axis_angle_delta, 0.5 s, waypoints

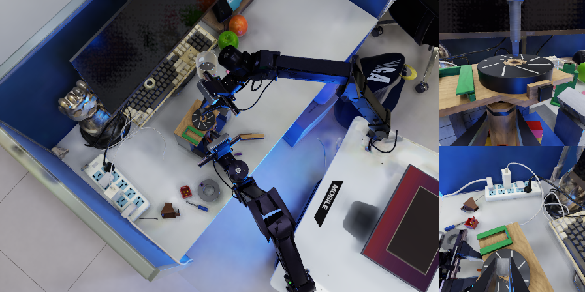R 525 -10 221, 35 79 -50, 91 -41 0, 12. L 503 23 106, 91 -41 3, -40 -91 -3, 26. Camera 269 337 1332, 14 -23 -96, -86 -50 0

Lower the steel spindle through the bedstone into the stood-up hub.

right position: 0.0 -0.1 0.0; rotation: -0.37 -0.92 0.10 0.1; gripper: 0.0
left position: 0.9 -1.1 0.4; rotation: -0.80 0.15 -0.58 0.6; gripper: 1.2
